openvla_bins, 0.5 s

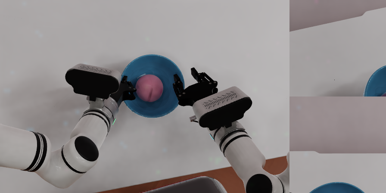R 92 -41 944, -35 -61 71, 92 -35 16, 35. L -52 -37 993, 19 -42 89, 97 20 -12, 5. Camera 1068, 0 -23 -97

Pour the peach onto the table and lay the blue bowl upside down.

124 124 147 130 128 129 142 129 128 128 128 128 128 0
